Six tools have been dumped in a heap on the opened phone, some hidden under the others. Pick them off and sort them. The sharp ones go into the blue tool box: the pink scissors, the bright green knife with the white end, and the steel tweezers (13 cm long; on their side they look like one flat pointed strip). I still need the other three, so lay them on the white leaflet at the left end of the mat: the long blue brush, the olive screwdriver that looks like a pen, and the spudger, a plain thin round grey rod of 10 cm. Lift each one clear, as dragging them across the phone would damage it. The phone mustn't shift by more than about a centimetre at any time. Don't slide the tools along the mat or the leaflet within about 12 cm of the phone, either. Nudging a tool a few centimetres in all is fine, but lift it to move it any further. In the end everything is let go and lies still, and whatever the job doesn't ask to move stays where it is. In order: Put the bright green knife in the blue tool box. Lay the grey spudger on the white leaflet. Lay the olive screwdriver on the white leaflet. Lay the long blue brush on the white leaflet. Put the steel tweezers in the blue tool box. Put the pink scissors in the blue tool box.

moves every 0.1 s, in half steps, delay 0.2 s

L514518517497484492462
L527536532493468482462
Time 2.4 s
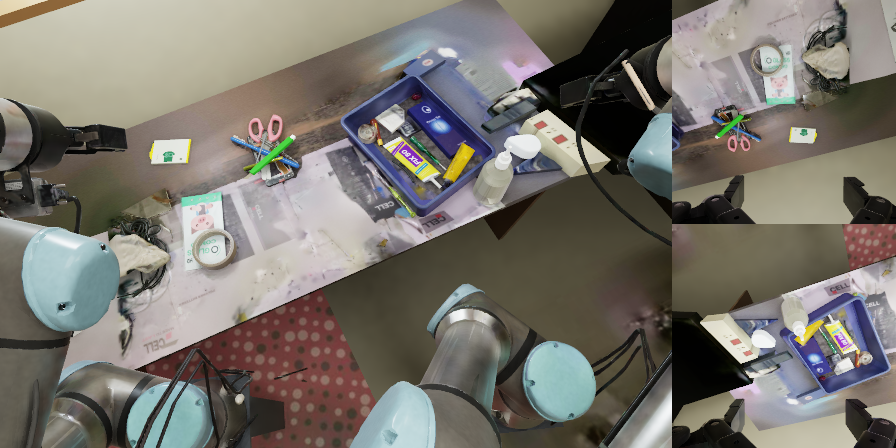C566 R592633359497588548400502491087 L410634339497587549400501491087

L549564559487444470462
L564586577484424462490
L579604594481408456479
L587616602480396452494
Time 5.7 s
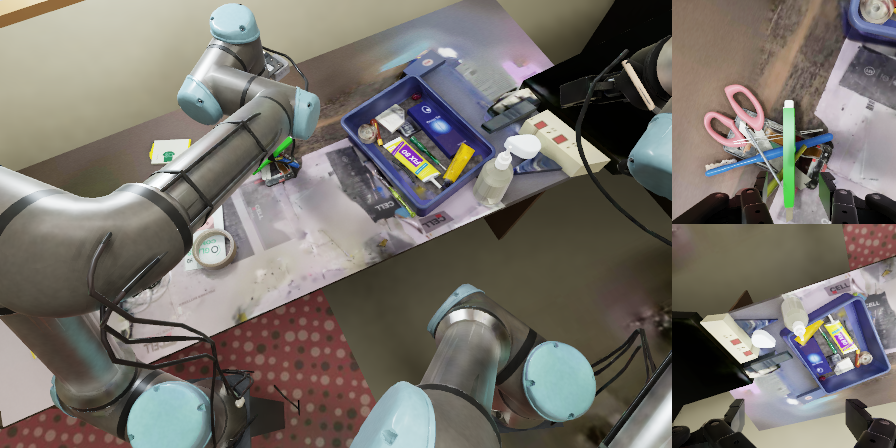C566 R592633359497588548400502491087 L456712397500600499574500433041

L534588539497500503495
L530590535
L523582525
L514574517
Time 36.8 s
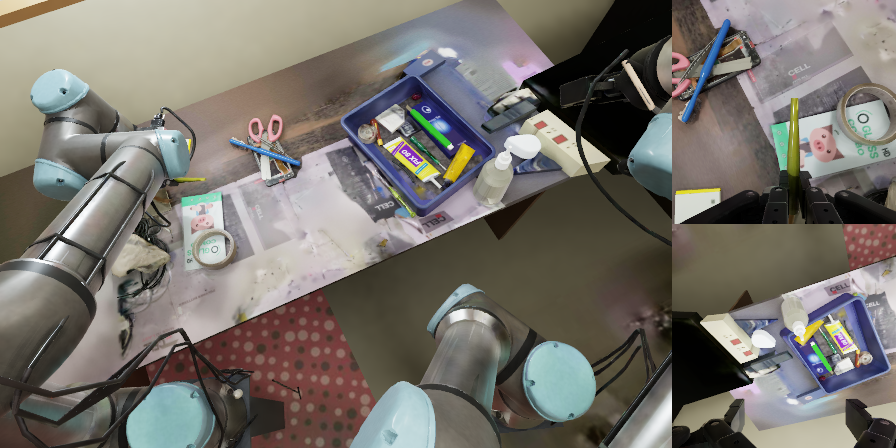C566 R592633359497588548400502491087 L402710364520598504487506401012

L306502372506562517490
L304502372506562517490
L304500372504562516490
L304500372504562516490
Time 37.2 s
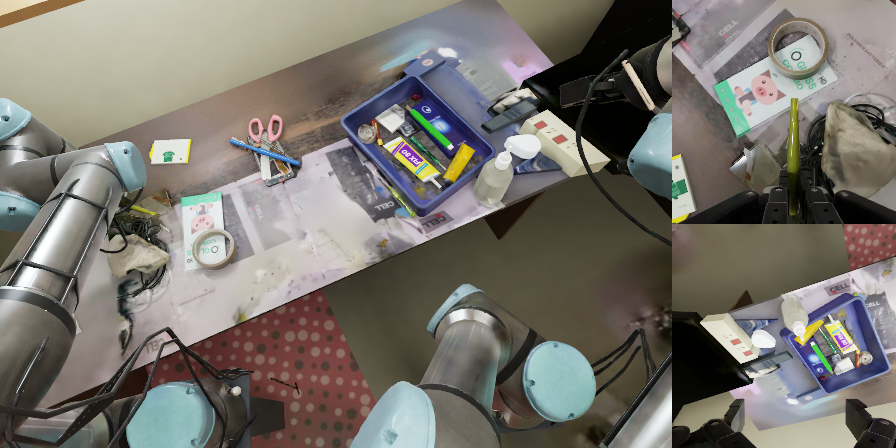C566 R592633359497588548400502491087 L378710349513599502462507408012

L305500370502562516490
L305500373502562516490
L312518377502562516490
L321536383500560514490
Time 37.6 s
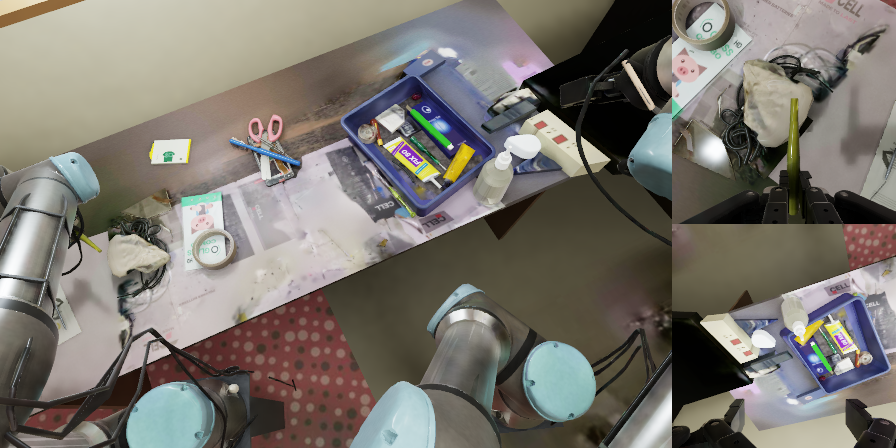C566 R592633359497588548400502491087 L351710331506600501436505423012

L349568402500548511490
L375594419499538510490
L412610444499524507490
L440618461499514504490
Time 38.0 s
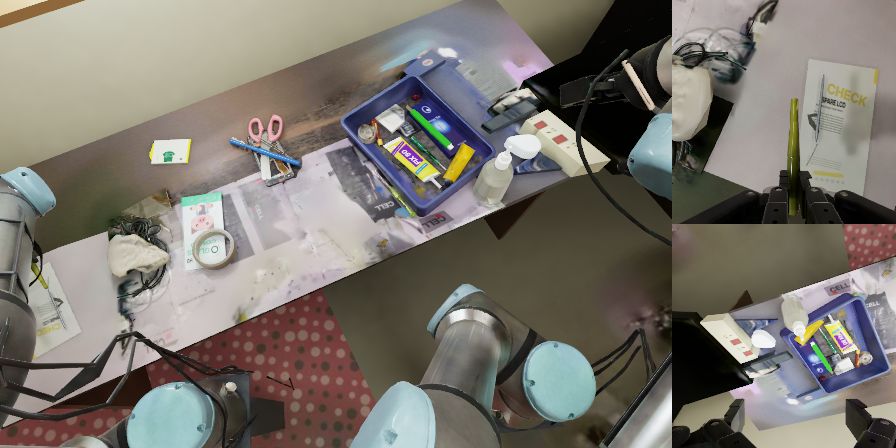C566 R592633359497588548400502491087 L332717319501600500421501439012

L464610476500508503490
L480600486
L490580493
L496564496
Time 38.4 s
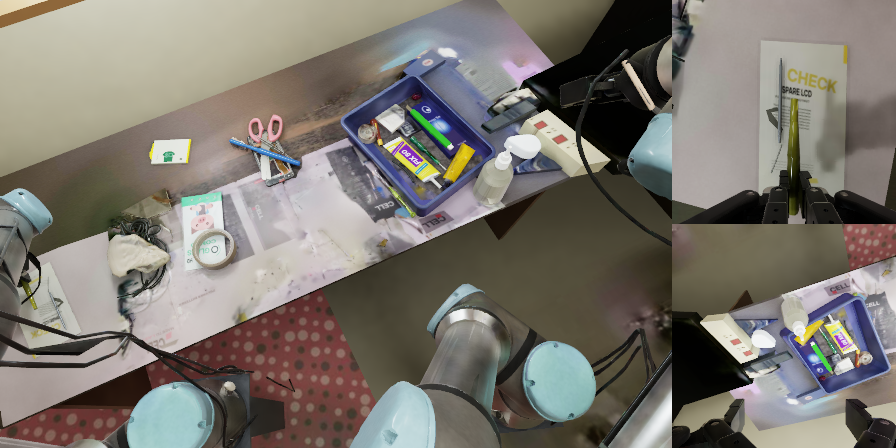C566 R592633359497588548400502491087 L327729316500600500418500442012

L499544499
L500528500
L500516500500500500514
L500510500500500500511
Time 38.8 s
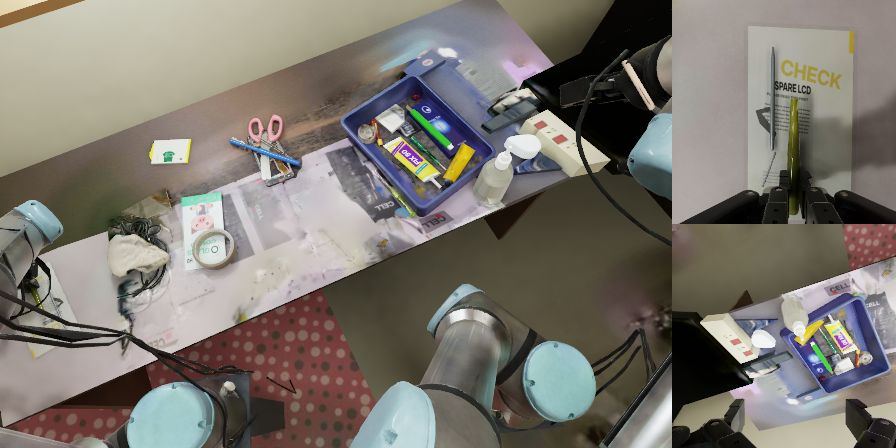C566 R592633359497588548400502491087 L326735315500600500418500443012

L500506500500500500511
L500504500500500500511
hold
hold
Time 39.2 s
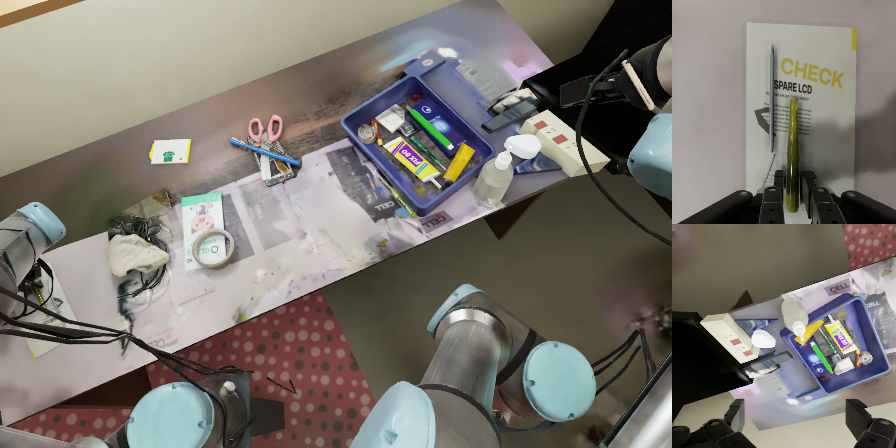C566 R592633359497588548400502491087 L326737315500600500418500443023

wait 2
L500478500
L500454500
L506414503499496499500
L509376508500494500500
L546362536500488500500
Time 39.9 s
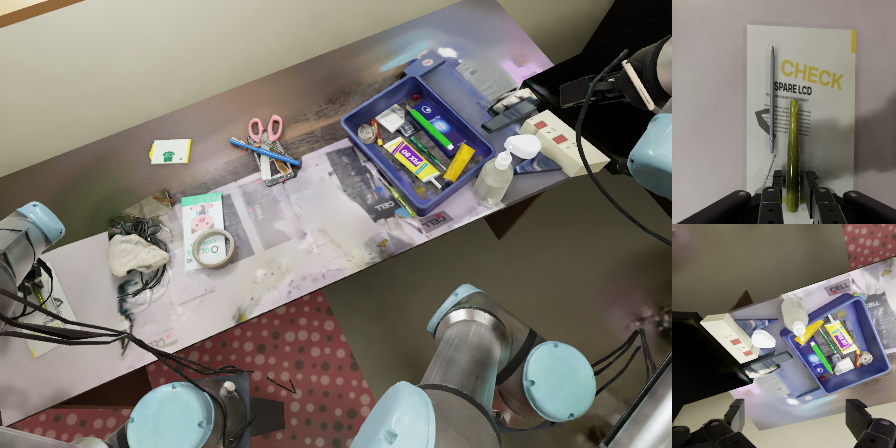C566 R592633359497588548400502491087 L326732315500600500418500442022

L578358563500482500500
L620392595500478500500
L650426616500476500500
L670456630500476500500
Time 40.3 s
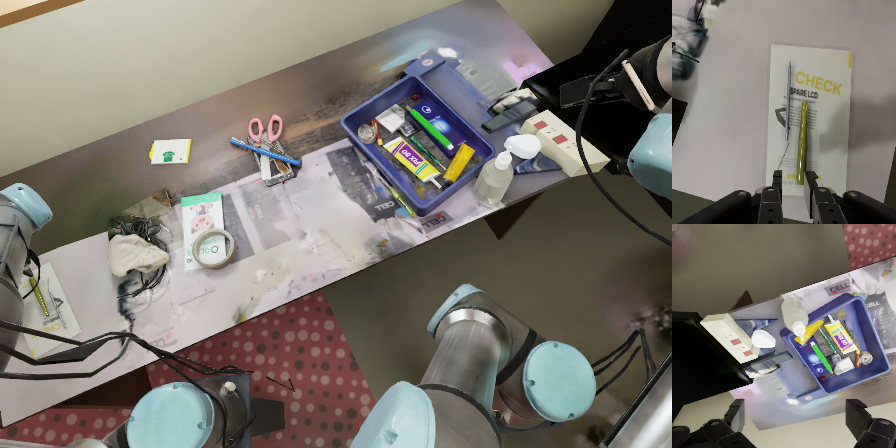C566 R592633359497588548400502491087 L332718320500600500421500438022

L681476638500474500500
L687488641500474500500
L689494641500474500500
L691496642500474500500
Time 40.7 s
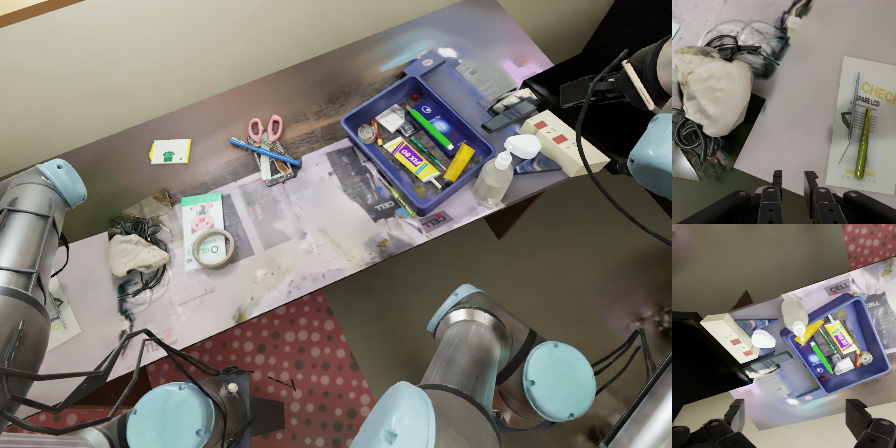C566 R592633359497588548400502491087 L352713336500600500428500430022

L691496642500474500500
L691496642500474500500
L691498645500474500500
L691498645500474500500
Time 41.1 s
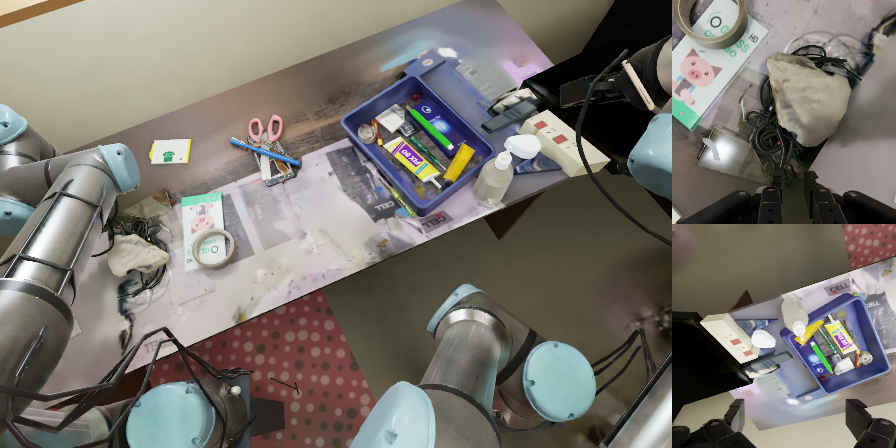C566 R592633359497588548400502491087 L378713356500600500437500422022

L691498645500474500500
L691498645500474500500
L692498644500474500500
L687498641500474500500
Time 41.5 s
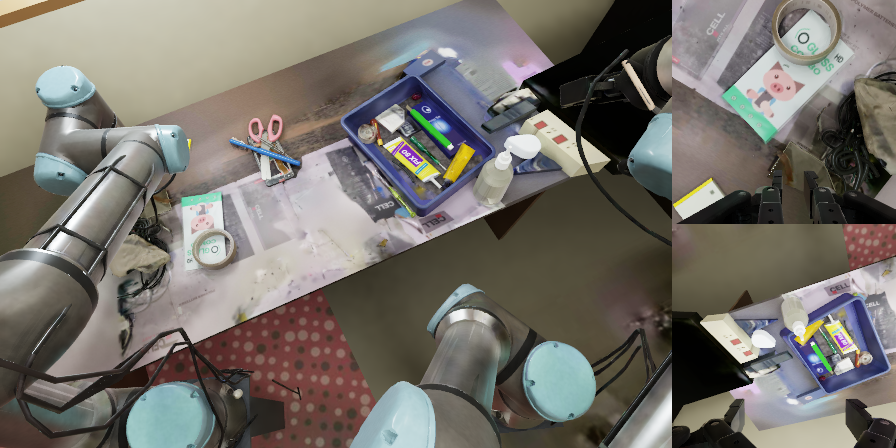C566 R592633359497588548400502491087 L397713371500600500445500416022

L682500637500474500500
L668506626500476500500
L655514616500478500500
L634526601500482500500
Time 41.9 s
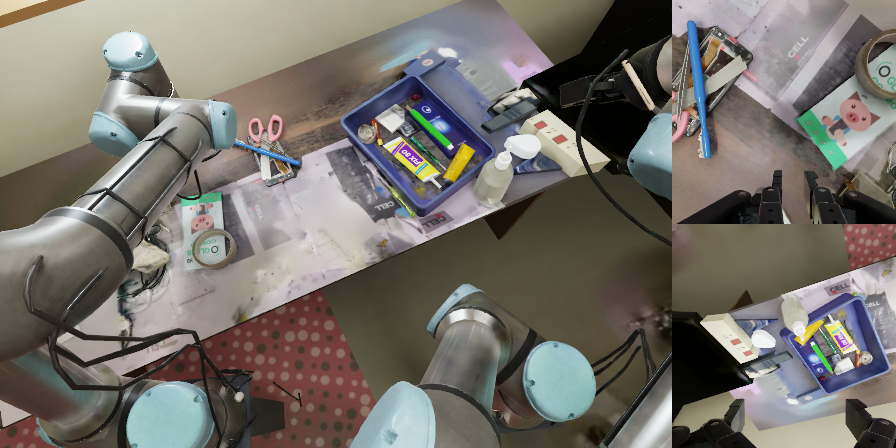C566 R592633359497588548400502491087 L422713390500600500456500410022

L617536587500484500500
L594542570500488500500
L576544557500490500500
L551534539500494500500
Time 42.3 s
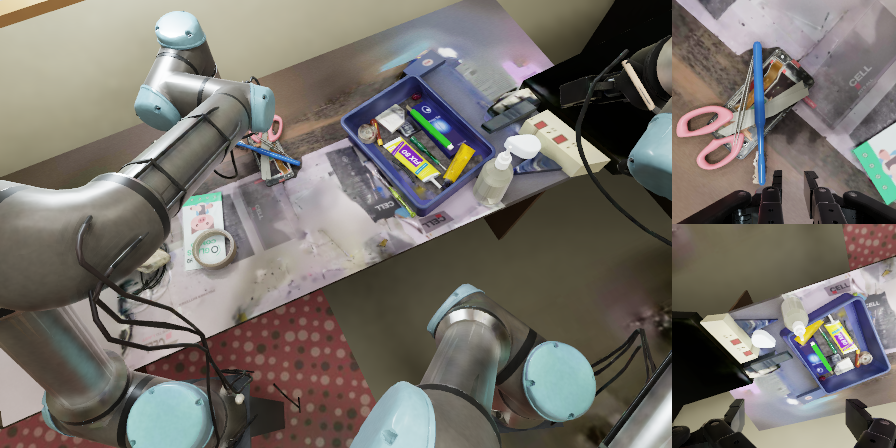C566 R592633359497588548400502491087 L435716400500600500461500408022

L531522525
L517512514
L510504507
L506500506
